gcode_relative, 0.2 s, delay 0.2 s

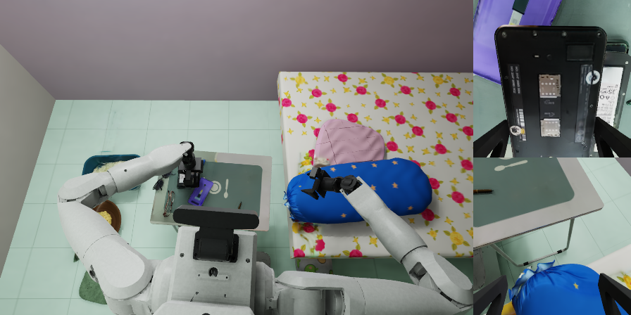R 450 -346 181, 25 66 -70, 94 -35 0, 80. L 503 193 72, -9 -1 -100, -7 100 0, 72. Camera 34 -45 1362, 40 2 -92, 7 -100 1

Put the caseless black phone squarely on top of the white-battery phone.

T2 G91 G1 X3.4 Y11.5 Z-5.3 A0.3 B0.2 C-0.1 S30.4
